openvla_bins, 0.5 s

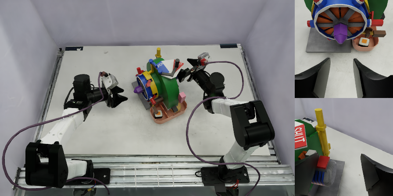R 164 -158 957, -59 -76 27, 80 -52 28, 80. L -109 -19 922, 87 -24 43, 44 77 -46, 43. Camera 971, -2 -51 -86

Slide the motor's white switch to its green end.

128 128 128 128 128 128 249 128 128 128 128 128 128 133
